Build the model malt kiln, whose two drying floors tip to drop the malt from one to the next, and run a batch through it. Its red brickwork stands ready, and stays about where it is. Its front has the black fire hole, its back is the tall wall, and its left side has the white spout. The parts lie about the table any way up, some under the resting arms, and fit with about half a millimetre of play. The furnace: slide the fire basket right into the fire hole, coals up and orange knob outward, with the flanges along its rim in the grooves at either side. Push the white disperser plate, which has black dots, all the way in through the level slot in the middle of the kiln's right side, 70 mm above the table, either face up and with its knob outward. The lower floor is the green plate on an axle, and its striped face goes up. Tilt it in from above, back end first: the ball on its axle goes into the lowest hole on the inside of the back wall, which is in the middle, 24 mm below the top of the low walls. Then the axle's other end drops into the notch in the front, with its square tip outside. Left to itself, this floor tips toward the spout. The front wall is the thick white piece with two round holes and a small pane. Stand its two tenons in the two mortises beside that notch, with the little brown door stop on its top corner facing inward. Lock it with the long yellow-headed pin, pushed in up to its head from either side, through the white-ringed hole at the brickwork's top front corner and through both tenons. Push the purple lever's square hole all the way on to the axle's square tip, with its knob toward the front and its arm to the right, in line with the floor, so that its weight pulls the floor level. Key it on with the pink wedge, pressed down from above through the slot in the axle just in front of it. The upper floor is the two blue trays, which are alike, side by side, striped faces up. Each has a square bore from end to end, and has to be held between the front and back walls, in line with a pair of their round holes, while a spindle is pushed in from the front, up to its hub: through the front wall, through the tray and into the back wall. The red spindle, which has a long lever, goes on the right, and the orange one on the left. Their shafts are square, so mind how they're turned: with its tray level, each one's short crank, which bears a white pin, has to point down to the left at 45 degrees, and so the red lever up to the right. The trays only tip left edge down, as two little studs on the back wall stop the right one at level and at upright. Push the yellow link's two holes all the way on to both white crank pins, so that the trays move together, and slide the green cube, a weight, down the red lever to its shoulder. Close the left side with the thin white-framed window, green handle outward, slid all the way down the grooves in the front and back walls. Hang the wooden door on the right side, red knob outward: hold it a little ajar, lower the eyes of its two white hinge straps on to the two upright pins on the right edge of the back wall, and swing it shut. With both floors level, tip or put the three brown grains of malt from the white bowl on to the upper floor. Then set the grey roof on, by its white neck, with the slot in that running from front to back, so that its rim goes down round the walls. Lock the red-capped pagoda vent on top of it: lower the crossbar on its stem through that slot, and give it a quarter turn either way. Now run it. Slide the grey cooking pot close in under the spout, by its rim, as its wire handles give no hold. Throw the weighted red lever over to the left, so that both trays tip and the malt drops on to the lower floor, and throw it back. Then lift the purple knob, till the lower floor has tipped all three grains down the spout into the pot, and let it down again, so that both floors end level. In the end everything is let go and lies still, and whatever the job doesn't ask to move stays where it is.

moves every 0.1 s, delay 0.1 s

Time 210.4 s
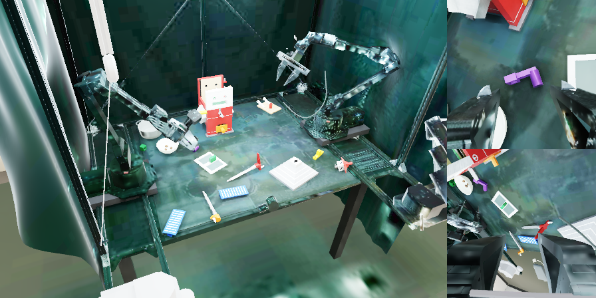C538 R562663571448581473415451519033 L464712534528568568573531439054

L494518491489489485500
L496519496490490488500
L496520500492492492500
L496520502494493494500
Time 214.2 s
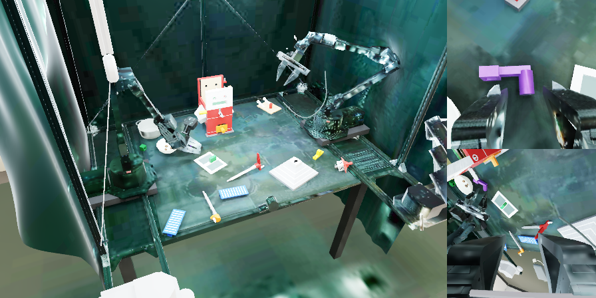C538 R562663571448581473415451519033 L467730540530572563587506452038

L502504504
L501503503
L502503504
L502504505
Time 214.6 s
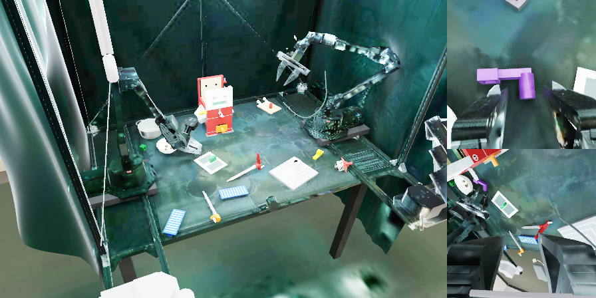C538 R562663571448581473415451519033 L468731541530572562587505451038

L501503503
L501502504
L502503505
L502502504
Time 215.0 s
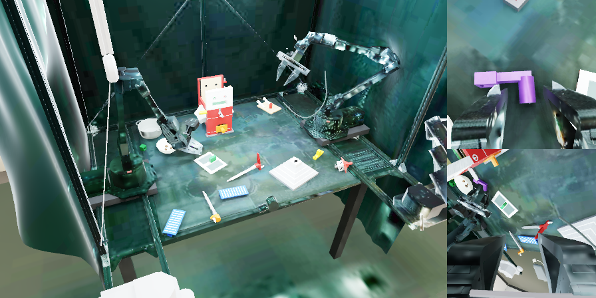C538 R562663571448581473415451519033 L468733542530572562587505451038

hold
hold
hold
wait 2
L500499500501500500462
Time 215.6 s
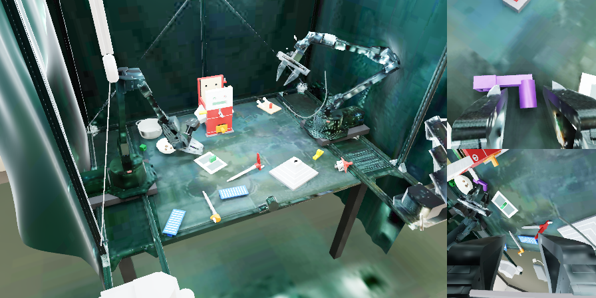C538 R562663571448581473415451519033 L469733543530572563587506451038

L499499500500499500462
L500499499500500500477
L500500499500500500484
L500500499500500500484
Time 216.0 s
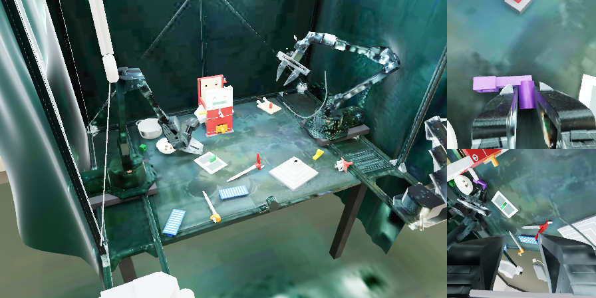C538 R562663571448581473415451519033 L469733543530572563588506452017

L500500499500500500484
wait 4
L500493499
L500487499
L506477501501498498490
L511471502501495495490
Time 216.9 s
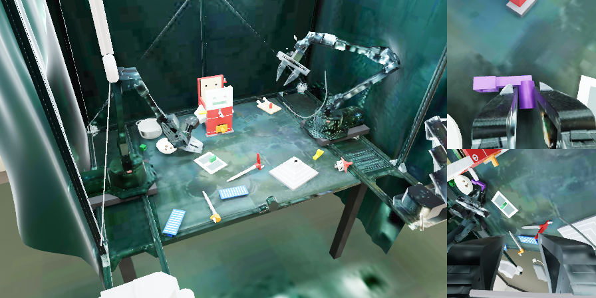C538 R562663571448581473415451519033 L468729543529571564588506453017

L521472504501491489490
L527475506501487485490
L530478508502486485490
L531480508502485485490
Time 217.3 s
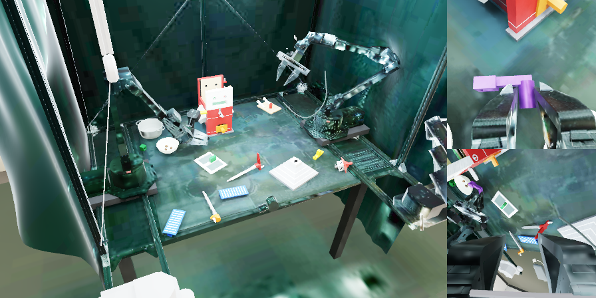C538 R562663571448581473415451519033 L476720545530566569594494465017

L531482508501485485490
L531482508501486485490
L531482508500486485490
L531482508500486485490
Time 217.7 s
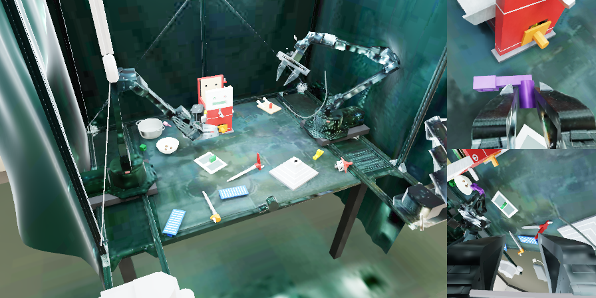C538 R562663571448581473415451519033 L486714547528559575596476483017

L531481508499486485490
L532481508499486484490
L532481508498486484490
L533480508498487484490
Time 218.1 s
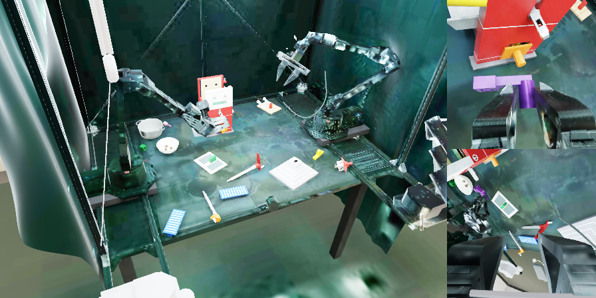C538 R562663571448581473415451519033 L497708550525556579591458501017

L533480508497487485490
L533480508497487485490
L530480512496487485490
L529480516496487485490
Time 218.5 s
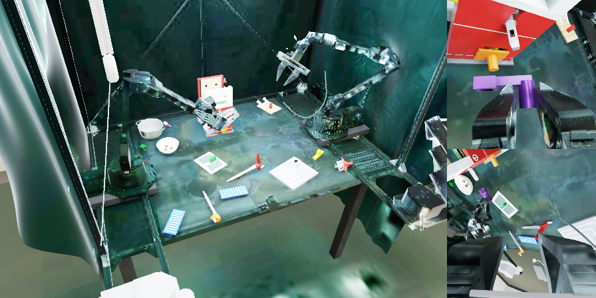C538 R562663571448581473415451519033 L508702553521555581580443517017

L518485518497492490490
L506491518499496495490
L499495517501498498490
L499496515
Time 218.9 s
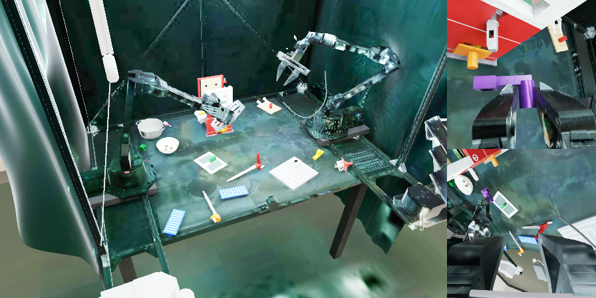C538 R562663571448581473415451519033 L511699557520556581574437525017

L500496514
L500496514
L499495514
L500495512
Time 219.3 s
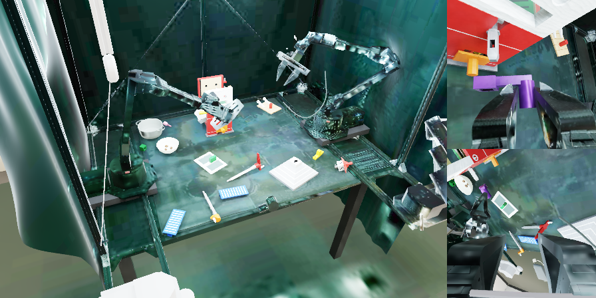C538 R562663571448581473415451519033 L511699559520555581573437525017

L501495509
L502494507
L502495506
L502495506
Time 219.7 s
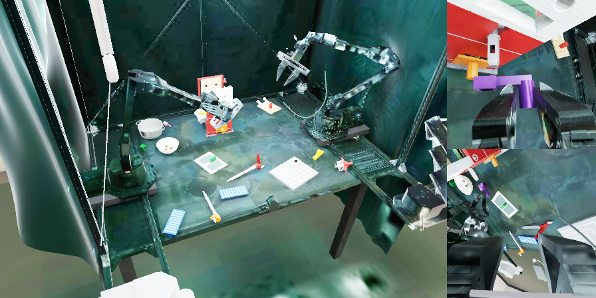C538 R562663571448581473415451519033 L510699561520555581573437525017

L501496505
L501497503
L501498501
hold
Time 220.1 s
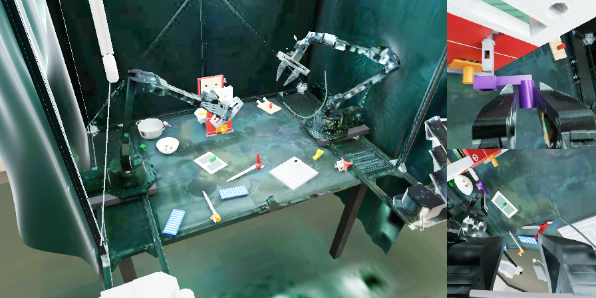C538 R562663571448581473415451519033 L511698562520554581573436524017

hold
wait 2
L500501499495504498490
L500501497490508497490
L498499498491506497490
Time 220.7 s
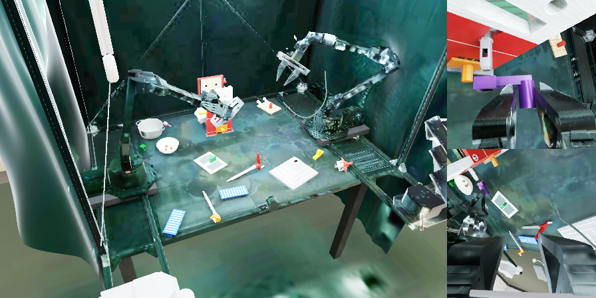C538 R562663571448581473415451519033 L512699561525558577574437524017

L497497499495502497490
L497498498
L498498497
L497498498
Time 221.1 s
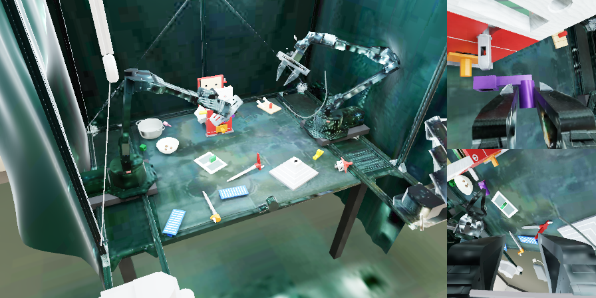C538 R562663571448581473415451519033 L512699562527561575573437525017

L497498498
L498498499
hold
hold
